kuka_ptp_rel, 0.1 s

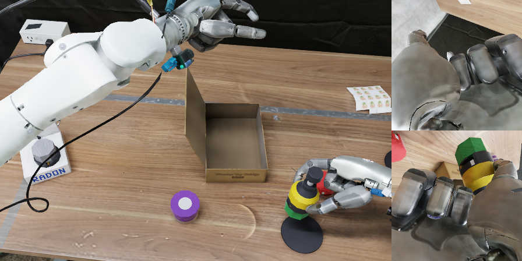R joints -50 -76 -35 -104 12 27 13, 424 -138 128, -23 64 -73, -95 -30 3, 53, tips -47 -135 234, -45 -200 235, -13 -144 130, 6 -146 130, 25 -150 123. L joints 8 50 41 -121 -44 44 3, 621 -3 384, 8 -89 -45, 96 19 -20, 53, tips -41 133 237, -41 194 237, -12 143 138, 9 144 134, 28 149 125. Camera 25 52 849, 60 6 -80, 9 -100 0

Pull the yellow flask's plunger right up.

R: PTP_REL {A1 -1.09, A2 0.34, A3 0.17, A4 1.57, A5 -3.57, A6 2.59, A7 -1.54}
R: GRIP(11.0)
L: PTP_REL {A1 0.07, A2 0.28, A3 -0.18, A4 -0.03, A5 -0.07, A6 -0.13, A7 -0.16}
L: GRIP(55.4)
